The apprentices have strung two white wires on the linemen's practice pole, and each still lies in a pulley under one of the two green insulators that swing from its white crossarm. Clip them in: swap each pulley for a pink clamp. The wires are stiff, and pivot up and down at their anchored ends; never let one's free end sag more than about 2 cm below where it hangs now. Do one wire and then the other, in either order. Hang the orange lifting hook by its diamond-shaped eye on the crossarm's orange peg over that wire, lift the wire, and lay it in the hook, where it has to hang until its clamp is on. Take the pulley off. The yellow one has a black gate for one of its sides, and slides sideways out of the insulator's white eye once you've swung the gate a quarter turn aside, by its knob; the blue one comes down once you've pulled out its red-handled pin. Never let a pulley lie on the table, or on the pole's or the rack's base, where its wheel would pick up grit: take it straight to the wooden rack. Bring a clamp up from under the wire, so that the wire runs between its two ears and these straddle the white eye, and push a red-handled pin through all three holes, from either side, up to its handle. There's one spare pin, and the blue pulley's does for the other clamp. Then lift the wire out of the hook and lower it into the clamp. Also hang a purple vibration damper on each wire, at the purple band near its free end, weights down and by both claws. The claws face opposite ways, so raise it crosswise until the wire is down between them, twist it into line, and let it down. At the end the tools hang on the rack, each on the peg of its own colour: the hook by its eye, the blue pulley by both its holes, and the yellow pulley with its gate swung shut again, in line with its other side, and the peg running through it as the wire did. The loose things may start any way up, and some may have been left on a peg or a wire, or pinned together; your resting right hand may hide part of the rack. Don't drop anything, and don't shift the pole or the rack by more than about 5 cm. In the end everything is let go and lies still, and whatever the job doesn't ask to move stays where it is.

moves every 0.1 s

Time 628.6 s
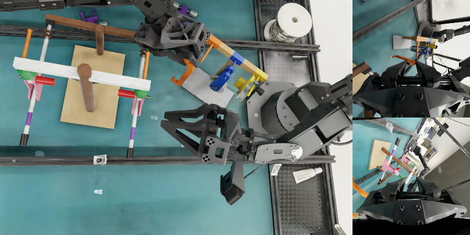C571 R526630279405524520469424444033 L544649314566571477564430469026

R498508496502499498500 L507490490502499496490
R499504498 L507490491501498496490
R500503498 L507488490502498496490
R500503499 L506489489502499497490
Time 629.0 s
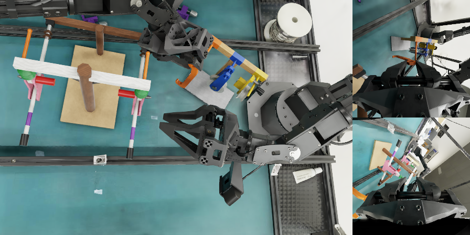C571 R526631278405525520468424443033 L547650313568570480564430468026

R500503499 L505488490501500497490
R499503499 L502488492
R499502499 L502485494
R499502499 L501483495500500497490
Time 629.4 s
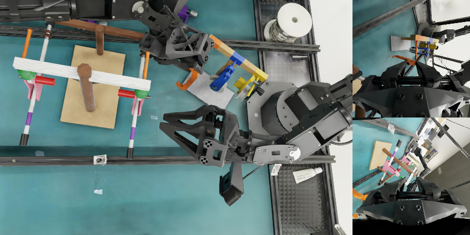C571 R526631278405525520468424443033 L547651312568571480564430468026

R499502498 L501484495
R499502499 L501484495
R499502499 L501484495
R499502499 L501483495500500497490
R499502499 L501483495500500497490
R499502499 L501484495
R499502499 L501484495
R499502499 L501484495
R499502499 L500485495
R499502499 L500485496
R499502499 L500485496
R499502499 L500486497
R499502499 L500486497
R499502499 L500486497
R499502499 L500485497
R499502499 L500486497
R499502499 L500486497
R499502499 L500485497
R499502499 L500486497
R499502499 L500485497
R499502499 L500486497
R499502499 L500485497
R499502499 L499480495501500497490
R499502499 L499472494501499495490
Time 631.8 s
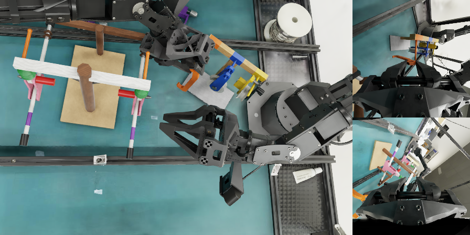C571 R526631278405525520468424443033 L548651311568570480563429469026

R499502499 L499476495501500496490
R499502499 L498483496
R499502499 L498490498500500499490
R499502499 L498493499
